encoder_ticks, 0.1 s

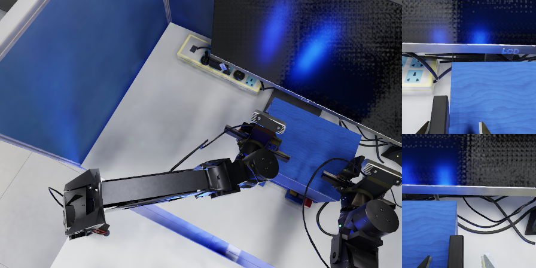R joints 3 78 43 16 4 1, 435 -298 180, 93 -3 -36, -3 -100 1, 30. L joints -51 115 86 2 -44 -21, 441 -50 174, 92 -7 -37, -6 -100 3, 31. Camera 176 10 828, 25 12 -96, 42 -91 0
2086,2937,2542,2231,2092,2055,30,1468,3357,3027,2071,1551,1814,31

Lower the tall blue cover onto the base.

2086,2931,2542,2209,2092,2057,34,1467,3352,3021,2061,1533,1813,34
